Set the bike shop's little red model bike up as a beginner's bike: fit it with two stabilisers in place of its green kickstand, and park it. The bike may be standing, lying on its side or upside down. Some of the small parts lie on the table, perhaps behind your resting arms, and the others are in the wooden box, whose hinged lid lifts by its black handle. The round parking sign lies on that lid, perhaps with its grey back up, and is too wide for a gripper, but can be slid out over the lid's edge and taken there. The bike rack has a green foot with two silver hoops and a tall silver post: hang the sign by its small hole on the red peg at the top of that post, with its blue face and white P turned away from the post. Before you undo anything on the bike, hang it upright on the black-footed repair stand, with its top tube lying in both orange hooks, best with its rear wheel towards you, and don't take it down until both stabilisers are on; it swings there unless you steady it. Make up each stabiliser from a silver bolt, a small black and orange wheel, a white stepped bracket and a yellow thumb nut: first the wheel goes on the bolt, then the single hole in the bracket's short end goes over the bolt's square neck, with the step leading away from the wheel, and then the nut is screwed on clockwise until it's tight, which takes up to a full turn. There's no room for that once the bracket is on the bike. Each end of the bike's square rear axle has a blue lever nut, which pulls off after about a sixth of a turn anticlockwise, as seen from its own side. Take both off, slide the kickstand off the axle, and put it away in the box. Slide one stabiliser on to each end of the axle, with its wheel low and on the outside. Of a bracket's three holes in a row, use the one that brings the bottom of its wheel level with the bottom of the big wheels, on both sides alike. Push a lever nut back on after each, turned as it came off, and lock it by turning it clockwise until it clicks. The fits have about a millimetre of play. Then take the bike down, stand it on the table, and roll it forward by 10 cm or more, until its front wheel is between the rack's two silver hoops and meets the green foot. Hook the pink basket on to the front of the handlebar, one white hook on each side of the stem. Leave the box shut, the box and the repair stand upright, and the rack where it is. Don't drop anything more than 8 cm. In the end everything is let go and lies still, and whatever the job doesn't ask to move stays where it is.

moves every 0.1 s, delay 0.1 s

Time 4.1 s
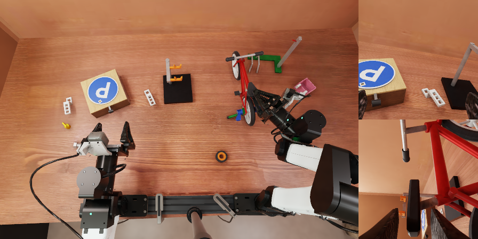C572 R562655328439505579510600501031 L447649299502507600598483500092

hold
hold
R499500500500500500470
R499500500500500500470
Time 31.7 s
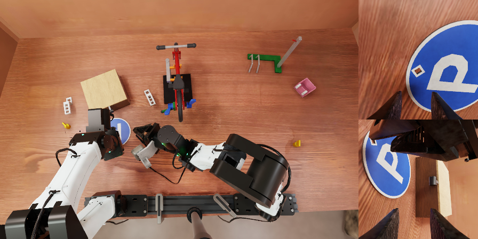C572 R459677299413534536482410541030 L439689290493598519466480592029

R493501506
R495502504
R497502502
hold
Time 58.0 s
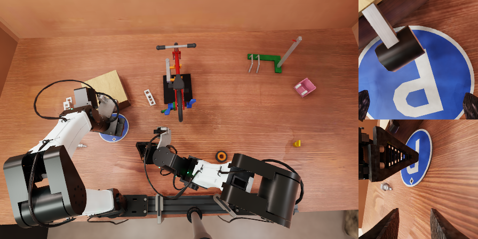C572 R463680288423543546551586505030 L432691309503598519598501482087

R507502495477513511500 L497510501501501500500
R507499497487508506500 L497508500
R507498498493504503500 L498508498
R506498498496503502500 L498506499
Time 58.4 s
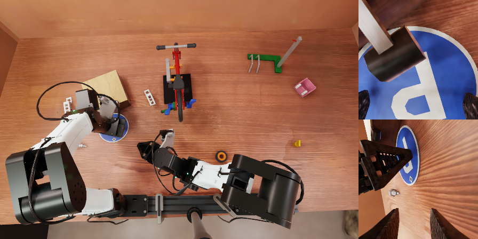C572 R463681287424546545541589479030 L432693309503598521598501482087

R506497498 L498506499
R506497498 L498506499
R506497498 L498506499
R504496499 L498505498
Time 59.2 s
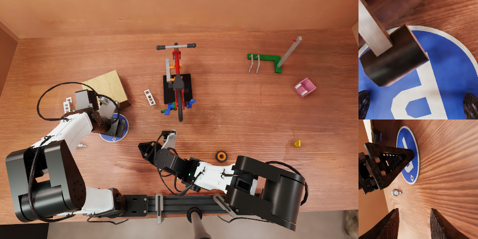C572 R465680286424546545539589475030 L432694309504598521598500481087

L499502499
L499502499
L499502499
L499502499
L499502499
L499502499
L499502499
L503500495500501501500
L507497491501501502500
L509498486
L511499480
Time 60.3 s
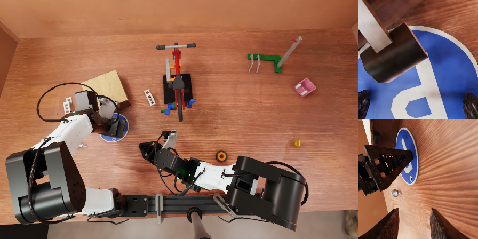C572 R465680286424546546539589475030 L432694308504597522598501481087

L511500478497500502500
L511500475495500502500
L510500479491499504500
L509499482488499505500
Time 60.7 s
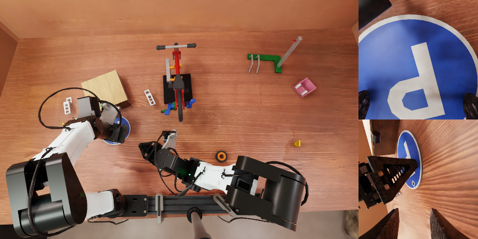C572 R465680286424546546539589475030 L434694303503598520598501481087

L509501479485498504500
L509503476483496503500
L506503481487489502500
L504504485491482501500
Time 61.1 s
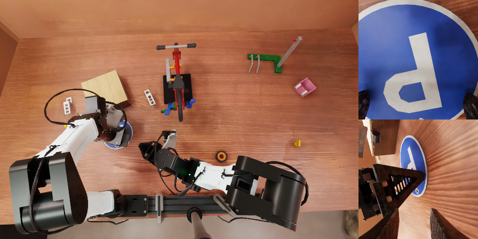C572 R465680286424546546539589475030 L437694297501600506598500483088

L504503488493476500500
L504504489494472500500
L504503491495471500500
L505504491495470499500
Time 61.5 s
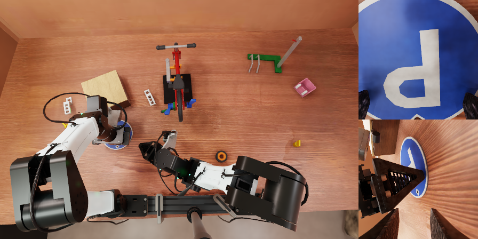C572 R465680286424546546539589475030 L437694296500600504600500502088

L505504491496473499500
L505504492496476499500
L505504491496482499500
L505504491496487499500
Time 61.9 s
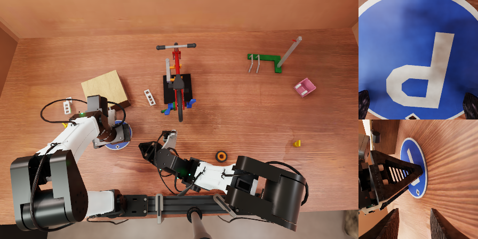C572 R465680286424546546539589475030 L436694296499600503597500524088

L506504491496492499500
L506504491496494499500
L506504491496496499500
L506504491496496499500
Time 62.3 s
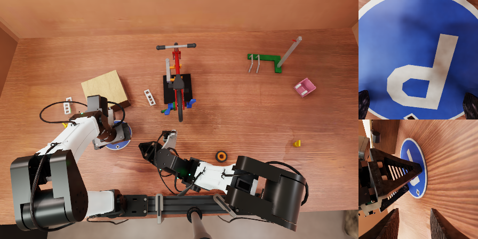C572 R465680286424546546539589475030 L436694296499600503595500531088

L506504492496497499500
L506504492496497499500
L506504492496498499500
L506504492496498499500
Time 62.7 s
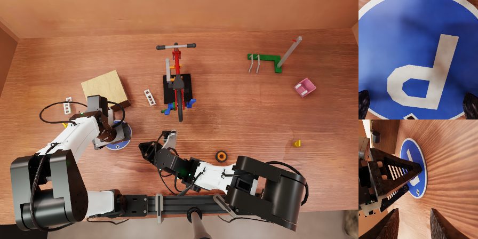C572 R465680286424546546539589475030 L436694296499600503595500531088

L506504492496498499500
L506504492496498499500
L506504492496498499500
L506504492496498499500
L506504492496498499500
L501494495498498500500
L496485499501498500500
L499484494502476497460
L503482494505455495460
L508482496508440494469
L511484495508433493487
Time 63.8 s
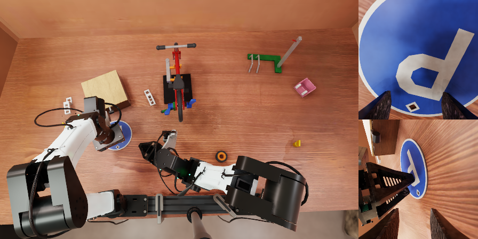C572 R465680286424546546539589475030 L436692293500600503586498552045

L508487495508430494494
L505489494508428495500
L505493494508429495500
L506496494509430495500
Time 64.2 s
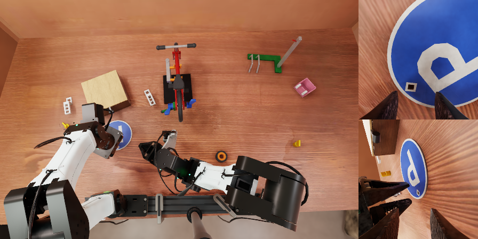C572 R465680286424546546539589475030 L438690289501600510527490596036

L506499495508442496500
L504502495507453498500
L502505500505470500500
L500508503503482501500
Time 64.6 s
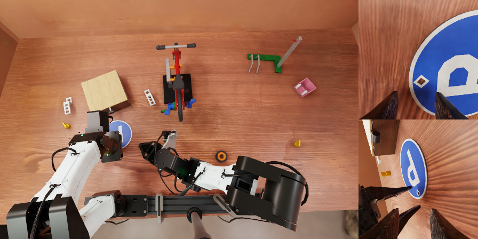C572 R465680286424546546539589475030 L440693287498599515478485597036

L498506505502490501500
L499506504501495501500
L499501503501497502500
L499501502
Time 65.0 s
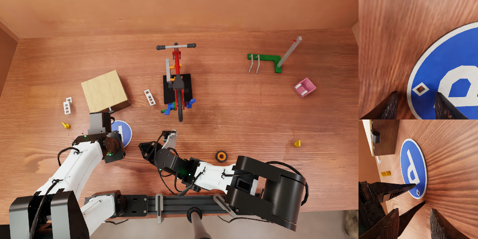C572 R465680286424546546539589475030 L440695288498599516472484595036

L499500503
L499500503
L499500503
L499500503
L499500503
L499500503
L499500503
L499500503
L499500503
L499500503
L499500503
L496498511503498502500
L492496518504498503500
L491494523505498502500
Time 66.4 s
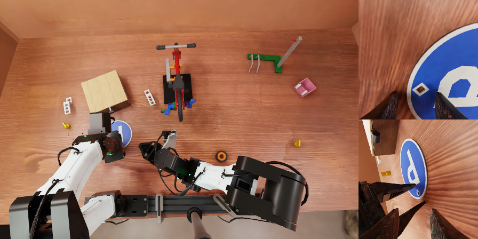C572 R465680286424546546539589475030 L440695289497599517472483594036

L491494523504499502500
L491495520503499502500
L500500500500500500500
L500500500
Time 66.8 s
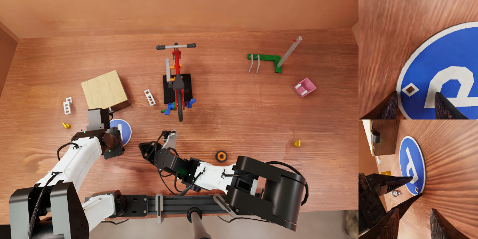C572 R465680286424546546539589475030 L439694292497598517471483594036

L503501494
L504502493
L502501498499501502500
L500500504499502504500
L495500506499500504500
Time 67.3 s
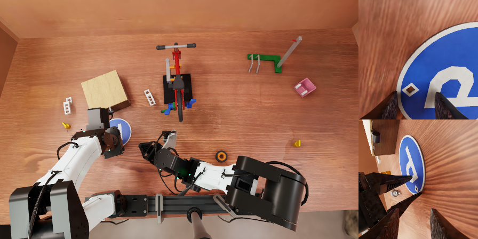C572 R465680286424546546539589475030 L439694292497598518471482594036

L491500509500499504500
L490498513501499503500
L491498516
L490498516
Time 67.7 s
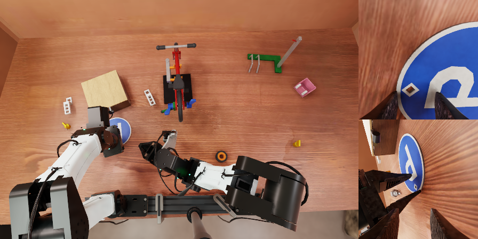C572 R465680286424546546539589475030 L438694294497599517471483594036

L490498516
L500500500500500500500
L500500500
L503502493
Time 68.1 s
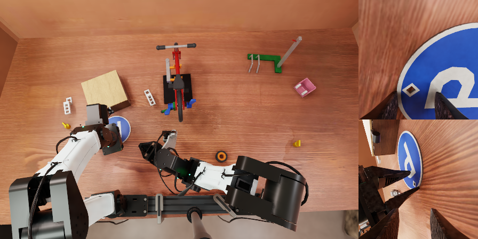C572 R465680286424546546539589475030 L437695295497599516471484594036

L503502493
L503502493
L503502493
L503502493
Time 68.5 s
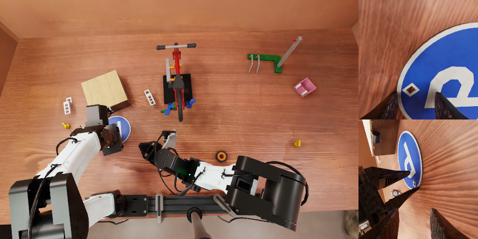C572 R465680286424546546539589475030 L437694295497598518471482594036

L504501495497500501500
L504499496497500502500
L499499500498499502500
L495499504499498502500
L494499506
L495499506
L495500506
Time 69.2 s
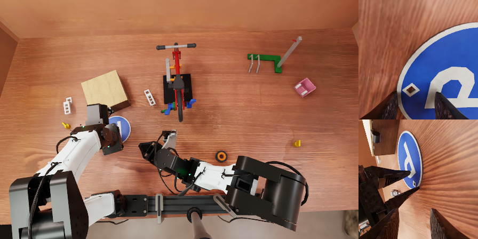C572 R465680286424546546539589475030 L437695295497599516471484594036

L495500506
L495499505
L495499506
L495499506
L495499506
L495499506
L495499506
L495499506
L495498506
L495498506
L495499506
L495499506
L495499506
L495499506
L500500498500500503500
L505500490
L502501492
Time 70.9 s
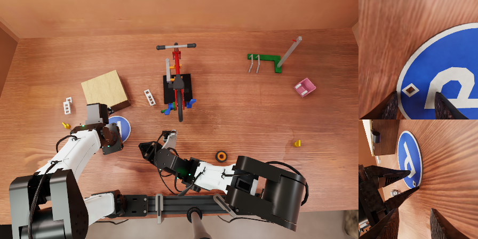C572 R465680286424546546539589475030 L437695295497599516471484594036

L498500496
L498500496
L498500496
L499500498499499502500
L498500500
L497500501
L497500502
L496500503
L496499504
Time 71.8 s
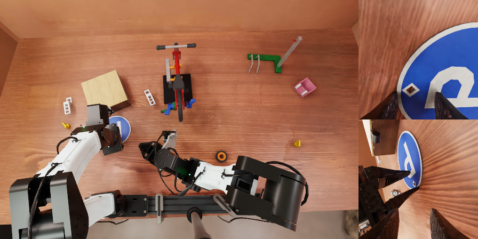C572 R465680286424546546539589475030 L437694295497599517471483594036

L495499506
L495499507
L495498507
L495498507
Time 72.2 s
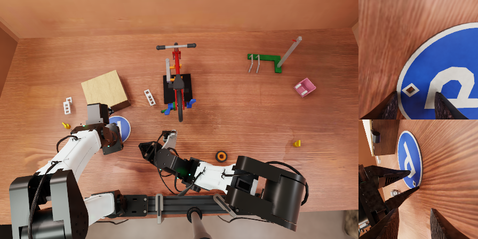C572 R465680286424546546539589475030 L437695295497599516471484594036

L495498506
L495498506
L495498506
L495499506
L495498506
L495498506
L495498506
L495498506
L495498506
L495498506
L495498506
L500498499500499502500
L504498492
L504497491
L503495490
L502495493
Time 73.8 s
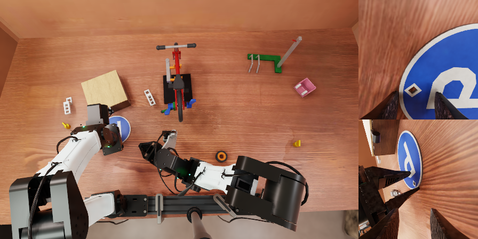C572 R465680286424546546539589475030 L437695294496599516471484594036

L502495495
L501495497
L501495497
L501495497
L501495497
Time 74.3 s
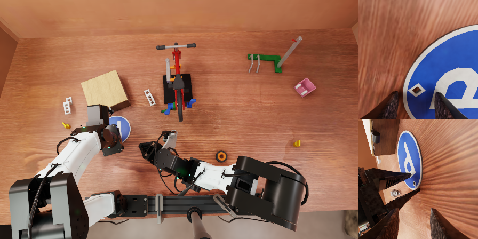C572 R465680286424546546539589475030 L438695293496599515471485594036

L501495500
L500496501
L500498501
hold
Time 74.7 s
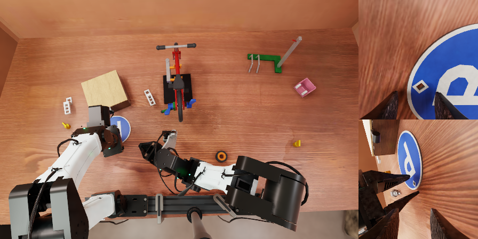C572 R465680286424546546539589475030 L438694293495599515470484594036

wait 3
L497498508502500500500
L494497514504500499500
L493498514504500499500
L493499515503501500500
